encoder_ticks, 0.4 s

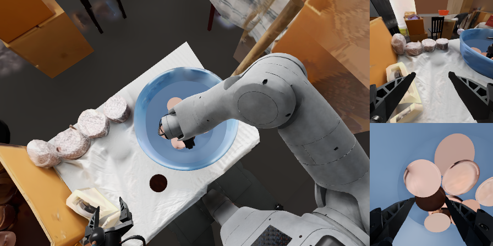R joints -161 93 112 -88 115 36 8, 385 -93 22, -4 -13 -99, 91 -41 2, 73. L joints 119 -82 -125 -134 7 48 -55, 354 296 168, 77 -24 -59, -29 -96 1, 82. Camera 268 23 831, 20 -17 -97, -65 -76 0
217,3101,3324,1046,3361,2460,2143,73,3396,1113,624,524,2126,2598,1419,82

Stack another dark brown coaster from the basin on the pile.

303,3065,3323,960,3354,2461,2153,58,3396,1113,624,524,2126,2598,1419,82
